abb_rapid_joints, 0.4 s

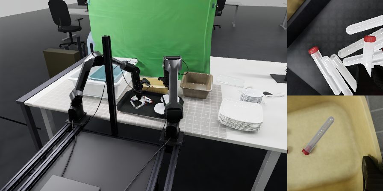R joints 15 115 -81 -8 40 32, 446 -192 57, 33 -1 -94, -18 -98 -6, 8. L joints -48 117 -81 0 50 2, 289 -13 30, 9 -10 -99, -75 -66 0, 15. Camera -906 -398 774, 83 24 -50, 28 -96 0
T_ROB_R: MoveAbsJ [15.2,115.4,-80.6,-8.0,40.2,32.5], vmax, fine, tool0;
T_ROB_R: g_MoveTo 7.7;
T_ROB_L: MoveAbsJ [-48.3,117.4,-81.4,0.0,49.8,1.7], vmax, fine, tool0;
T_ROB_L: g_MoveTo 15.1;

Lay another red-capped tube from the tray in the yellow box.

T_ROB_R: g_MoveTo 1.9;
T_ROB_L: MoveAbsJ [-49.9,115.1,-90.3,1.0,60.7,4.9], vmax, fine, tool0;
T_ROB_L: g_MoveTo 3.5;
